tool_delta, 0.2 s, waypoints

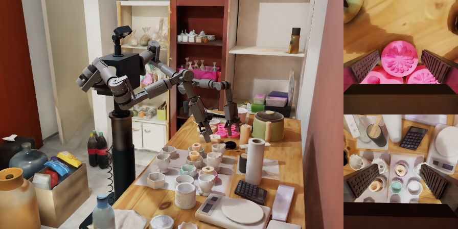R 179 623 1383, 39 92 -8, -20 0 -98, 79. L 404 831 1911, 17 97 -18, -70 -1 -72, 81. Camera 851, 0 34 94, 100 0 0

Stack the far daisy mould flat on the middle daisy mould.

R498498504500499499501 L498500507500500500500
